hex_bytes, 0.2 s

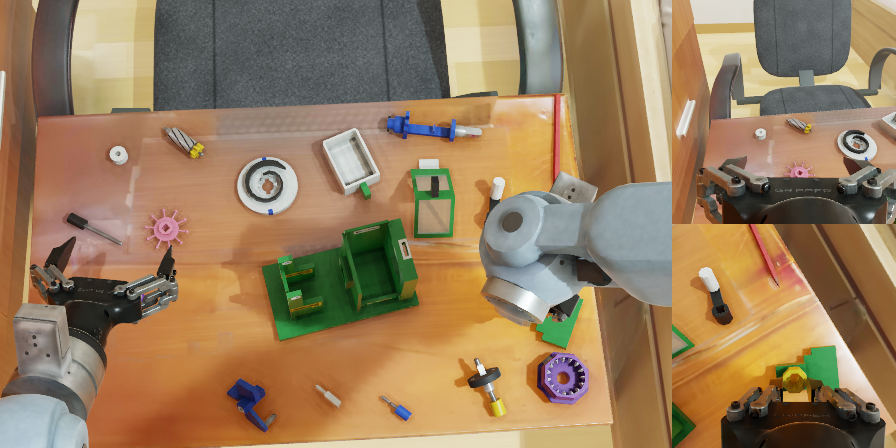R 224 1061 249, 17 98 6, 87 -12 -49, 26. L -227 968 294, 9 60 79, 99 -2 -10, 104. Camera 1099, 0 95 31, 100 0 0

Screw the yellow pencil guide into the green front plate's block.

800800800800800800DB8800800800800800800000
